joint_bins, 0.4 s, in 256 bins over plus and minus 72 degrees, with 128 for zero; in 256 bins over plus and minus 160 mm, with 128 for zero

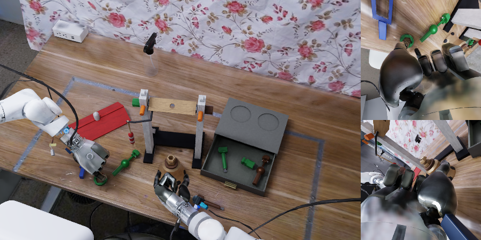R joints 15 -65 -132 -115 -141 -27 13, 457 -58 88, 95 16 -28, 17 -98 3, 77, tips -7 -128 242, -8 -221 242, 9 -149 145, 31 -152 138, 49 -153 126. L joints -13 69 93 -100 96 -50 44, 390 197 56, 16 -2 -99, -7 -100 0, 25, tips -32 154 225, -31 188 223, -17 159 128, 3 162 122, 21 171 111. Camera -113 -283 1311, 53 19 -83, 33 -94 0

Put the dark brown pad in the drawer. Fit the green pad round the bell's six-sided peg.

150 126 132 109 189 160 116 212 128 128 128 128 128 128 128 128 128 128 128 128 128 128 128 128 128 128 128 128 128 129 76 128 128 128 128 128 128 128 128 128 128 128 128 128 128 128
